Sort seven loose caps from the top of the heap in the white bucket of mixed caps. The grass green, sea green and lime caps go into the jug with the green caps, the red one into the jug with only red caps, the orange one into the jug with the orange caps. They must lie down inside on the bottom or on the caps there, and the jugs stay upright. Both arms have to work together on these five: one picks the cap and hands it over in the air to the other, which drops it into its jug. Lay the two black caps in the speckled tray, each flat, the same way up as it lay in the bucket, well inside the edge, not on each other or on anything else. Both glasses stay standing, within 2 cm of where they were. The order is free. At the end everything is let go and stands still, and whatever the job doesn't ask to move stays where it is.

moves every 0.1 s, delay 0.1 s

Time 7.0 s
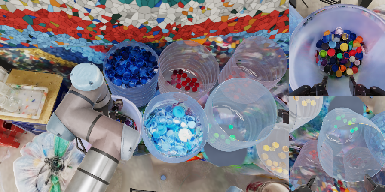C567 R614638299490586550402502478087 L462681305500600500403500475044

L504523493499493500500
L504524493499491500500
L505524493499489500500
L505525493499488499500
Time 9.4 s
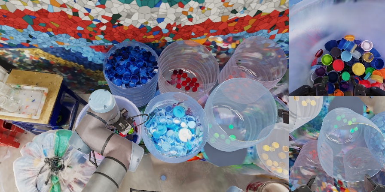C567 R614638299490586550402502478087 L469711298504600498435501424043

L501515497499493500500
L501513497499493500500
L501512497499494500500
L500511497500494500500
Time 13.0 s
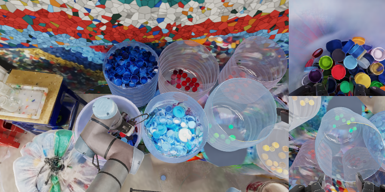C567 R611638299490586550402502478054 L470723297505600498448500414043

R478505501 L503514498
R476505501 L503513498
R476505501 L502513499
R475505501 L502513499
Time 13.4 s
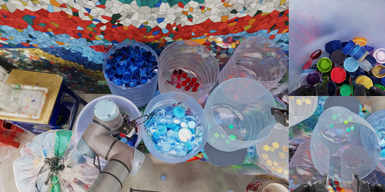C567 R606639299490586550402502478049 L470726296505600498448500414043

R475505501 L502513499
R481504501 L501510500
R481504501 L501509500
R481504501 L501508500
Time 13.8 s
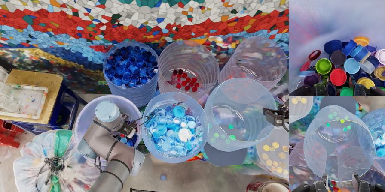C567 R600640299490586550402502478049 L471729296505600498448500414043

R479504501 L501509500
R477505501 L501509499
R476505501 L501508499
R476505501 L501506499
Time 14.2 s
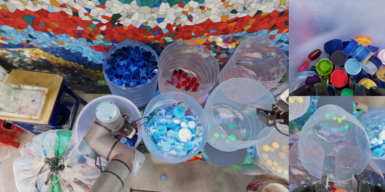C567 R595641299490586550402502478049 L471731296505600498448501414043

R476505501 L501504499499500501460
R475505501 L501502500499500501460
R475505501 L501501500499500501460
R475505502
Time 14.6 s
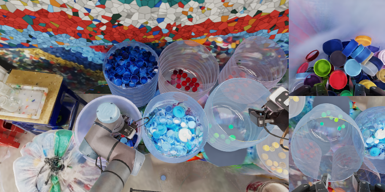C567 R589642299490586550402502478049 L471732296504600497448500414038

R475505502 L501499501500500500466
R475505502 L501499501500500500466
R481504501 L501499501501500500466
R481504501499498500500 L500494500
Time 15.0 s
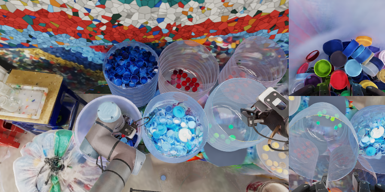C567 R584643299490586550402502478049 L471732296504600497448499414034

R481504501498497500500 L500488500
R479505501498495500500 L500483500
R477504501497494500500 L500478500
R476503501497493500500 L500476500
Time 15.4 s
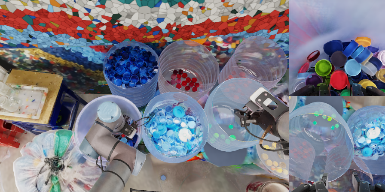C567 R579644299489587549403501476049 L471730296504600497448499414034

R475503501497493500500 L500476500
R475504501497493500500 L500475500
R475504501497493500500 L500475500
R475504501496491500500 L501476500
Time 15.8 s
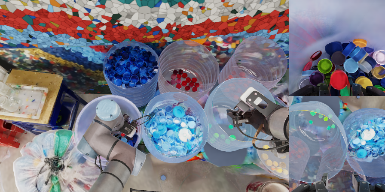C567 R573645299486588546405501470049 L471725296504600497448499414034

R474504501496490501500 L501476500
R474504501495488501500 L502477499
R474504500495487501500 L502477499
R477503500495488501500 L502480499
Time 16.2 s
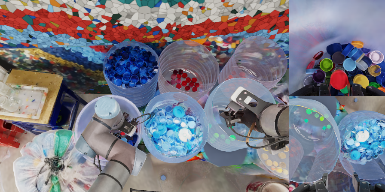C567 R567646300483589542407499463049 L471719296504600497448499414034

R477503500495487502500 L502480499
R477503500495486502500 L502480499
R476503500495485502500 L502479499
R476503500495485502500 L503479499
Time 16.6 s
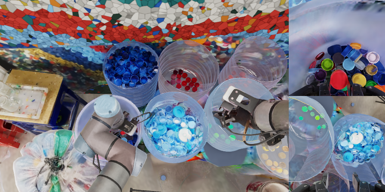C567 R562647299477591536412496453049 L472715296504600497448499414034

R475503501495484503500 L503479499
R475503501495483503500 L503479499
R475503501495482504500 L503478499
R477503500496484504500 L503480499
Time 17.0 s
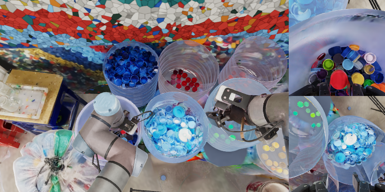C567 R556648299471591528419493442049 L473710296504600497448499414034

R477503500496483504500 L503480499
R476503500496483505500 L503480499
R476503500496482505500 L503479499
R479503500497485505500 L503482499
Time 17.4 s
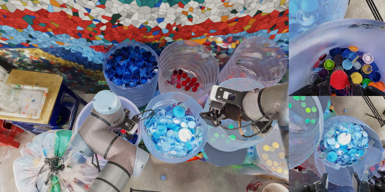C567 R551649299465591521428488432049 L474705295504600497448499414034

R479503500497484505500 L503482499
R478503500497483506500 L503482499
R477503500497482507500 L504480499
R481502500498485506500 L503484499
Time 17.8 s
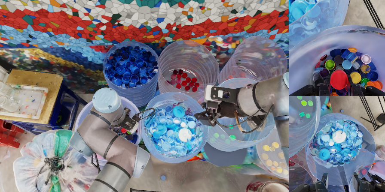C567 R545650299459590513439483423049 L474701295504600497448499414034

R480502500498485506500 L503483499501500498490
R480502500498484507500 L503482499501500497490
R478503500498483508500 L504481499502500496490
R481502500499485507500 L503484499502500497490
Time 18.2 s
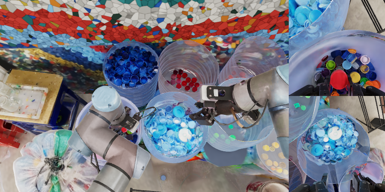C567 R541650299453588505450478416049 L475697295505600498448500414034

R480502500499485507500 L503483499503501495490
R480502500499484508500 L503482499504502492490
R478503500499483509500 L504480500506503490490
R476503500500482511500 L504480499507505488490
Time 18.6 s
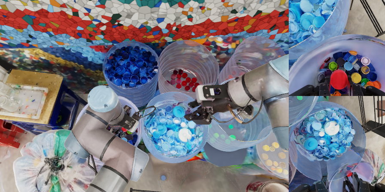C567 R536651299447585497463474411049 L476693295509600500448505415034

R475503500500481512500 L504480499509506487490
R474503500500481512500 L505479499510507486490
R474503500501482513500 L505479499511508485490
R474503500501482513500 L505479499512509484490
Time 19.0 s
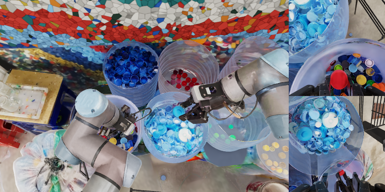C567 R530652299441580488480471406049 L478688295519598506445516418034

R475503500501483513500 L505479498512509484490
R475503500502483513500 L505479498513510484490
R475503500502484513500 L504479498514510483490
R477502500502485513500 L504481499513510485490
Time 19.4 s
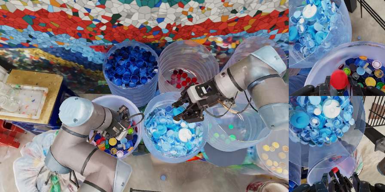C567 R524653299435573480497471404049 L479683295532594514442532425034

R477502500502486513500 L504481499514510484490
R476502499502486513500 L504480499515510484490
R478503499502487513500 L504481499515509485490
R477503499502487513500 L504480498516509485490
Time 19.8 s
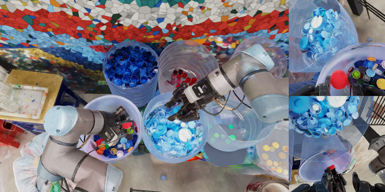C567 R519654298430566472512472405049 L481679295545586522441548435034

R477503500503488513500 L504480498516509485490
R478503500503489513500 L503481498515508486490
R477503500503489513500 L503481498516508486490
R476503500503489513500 L503480498516507487490
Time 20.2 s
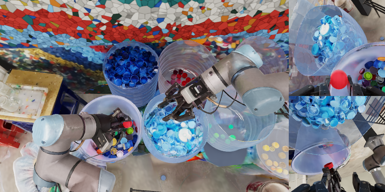C567 R513654298426559466524476406049 L482674295557577529444563446034

R476503499503490514500 L504479498516507487490
R475503499503490514500 L504479498516506487490
R475503499503491514500 L504478498515506487490
R476503499503491513500 L503479498514505488490
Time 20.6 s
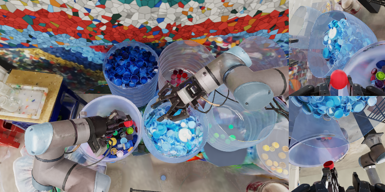C567 R508655298423551461535482408049 L483669295567566535448575459034

R477503499503492512500 L503482498513504489490
R479503499503493511500 L502484498510503490490
R480503499502494510500 L502486498508502492490
R482503499502495509500 L501489499506501493490
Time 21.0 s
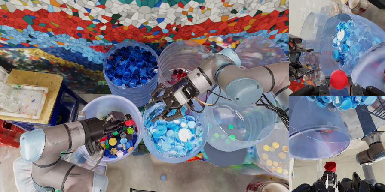C567 R502656298421544456543488410049 L484664295574555540454583469034

R483502500502495508500 L501490499504501495490
R485502500502496507500 L501492499503501495490
R486502500501496506500 L500493499503500496490
R487502499501497505500 L500494499503500496490
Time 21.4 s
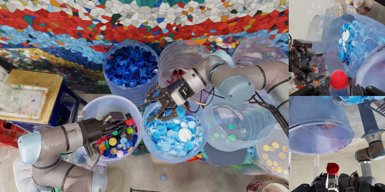C567 R498657297420539454547492412049 L485661295577550541458587473034

R489502499501497505500 L500494499502500497490
R490501499501498505500 L500495499502500497490
R492501499501498503500 L500497499
R493501500501499503500 L499498499
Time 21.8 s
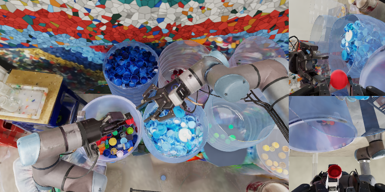C567 R496657297420536452549495413049 L485659295578546542460589475034

R493501500 L499500499
R493501500501499502500
R494501500501499502500 L499501499
R494501499500499502500
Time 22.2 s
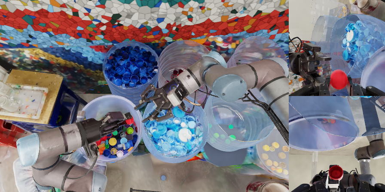C567 R494657297419535452550496414049 L485659295578545542461589476034

R494501500500499502500
R495501499500499502500
R495501499
R495500499501499502500
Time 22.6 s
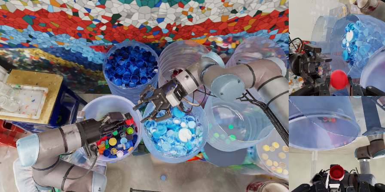C567 R493658297419533451551497414049 L485659295578545542461589476034

R495500500
R495500500501499502500
R495501500
R495501500500499502500
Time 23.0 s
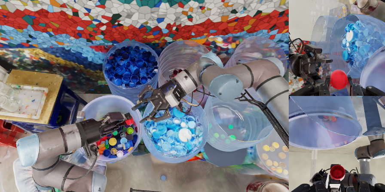C567 R492658297419533451551498414049 L485659295578545542461589476034

R495501500
R495501499500499502500
R496500499
R497500499
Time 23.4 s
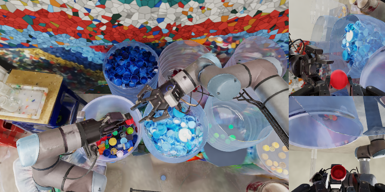C567 R491658297419531451552499415049 L485659295578546542461589476034

R498500500
hold
hold
hold
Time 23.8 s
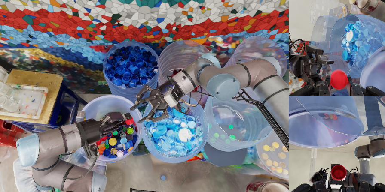C567 R491658297419531450552500415049 L485659295578546542461589476034

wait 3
R495502497
R490505495
R486507493
R483509491
R482510490
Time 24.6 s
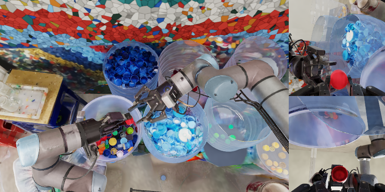C567 R489658296419531450552500415049 L485659295578545542461589476034

R481511489
R485509491
R490506494
R494504496500500500460
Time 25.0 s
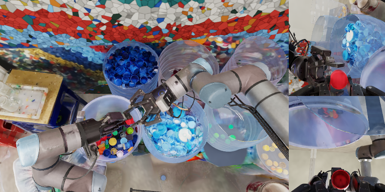C567 R484661293419531450552500415049 L485659295578545542461589476034

R498502498500500500460
R499502499500500500460
hold
R500501500500500500462
